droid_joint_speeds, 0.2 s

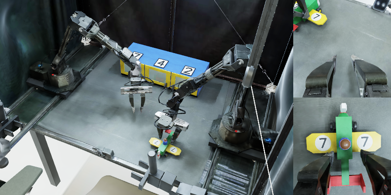R joints 14 -1 48 40 38 -100, -156 -207 41, -43 5 -90, 9 100 2, 47. L joints 11 27 11 116 -56 -67, -74 -26 73, -69 -36 -63, -46 89 1, 25. Camera -963 -468 1076, 67 30 -68, 41 -91 0

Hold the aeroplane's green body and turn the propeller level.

[0.00, 0.01, 0.00, 0.00, 0.00, 0.00, 0.32, 0.00, 0.00, 0.00, 0.00, 0.00, 0.00, 0.62]
